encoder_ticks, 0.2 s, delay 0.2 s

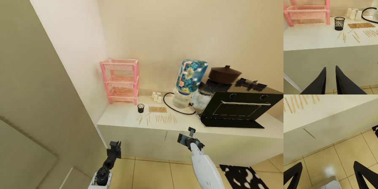R joints 13 -10 -1 119 -57 -54 -60, 481 -312 189, 55 -25 -79, -45 -89 -3, 89. L joints -29 8 1 -115 5 12 7, 463 227 176, 95 -16 -28, -16 -99 0, 17. Torso joints -48. Base. Camera 154 59 853, 83 -1 -56, 0 -100 2
2191,1933,2040,3403,1402,1429,1370,89,1717,2140,2062,735,2110,2189,2130,17,-48,0,0,2048

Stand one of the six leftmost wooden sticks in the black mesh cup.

2191,1933,2040,3403,1402,1429,1370,89,1716,2140,2062,735,2110,2189,2130,17,-48,15,-13,2048
